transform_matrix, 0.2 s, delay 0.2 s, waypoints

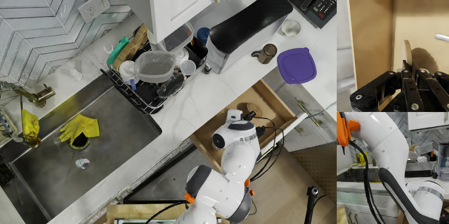R 574 -420 109, 47 -62 -63, -41 48 -78, 9. Camera 256 -7 1642, 21 0 -98, 0 -100 0
matrix: -0.781 -0.408 0.473 0.574 -0.625 0.480 -0.616 -0.420 0.024 -0.777 -0.629 0.109; gripper: 0.009

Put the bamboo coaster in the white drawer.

matrix: -0.779 -0.391 0.491 0.586 -0.628 0.477 -0.615 -0.422 0.006 -0.787 -0.617 0.094; gripper: 0.000
